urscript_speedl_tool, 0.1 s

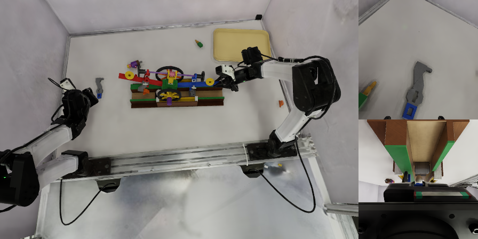R 156 796 475, -85 53 -2, 2 0 -100, 14. L -419 771 426, -20 50 84, 86 -32 40, 38. Camera 885, -1 93 36, 100 2 0

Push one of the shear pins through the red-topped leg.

speedl(in_tool([0.000, 0.000, 0.000, 0.00, 0.00, 0.00]), a=5) # right
rq_move(255) # right
speedl(in_tool([-0.061, -0.212, 0.007, -0.19, -0.44, 0.91]), a=5) # left
rq_move(155) # left
